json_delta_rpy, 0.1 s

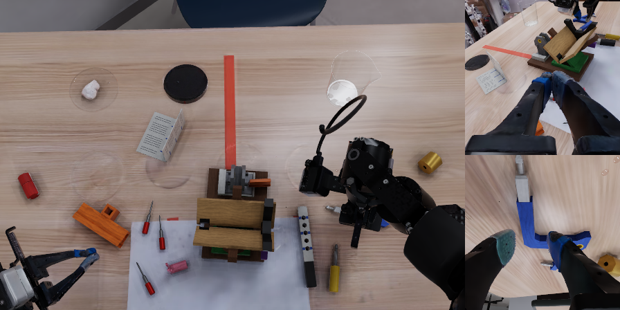R 300 -223 34, -6 -23 -97, 95 -31 1, 29. L 222 191 151, 47 -87 -12, -88 -45 -15, 0. Camera 125 2 814, 33 -1 -94, -3 -100 0

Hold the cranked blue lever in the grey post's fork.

{"right": {"position": {"x": -0.8, "y": -0.3, "z": -2.9}, "grip": 0.32}, "left": {"grip": 0.01}}
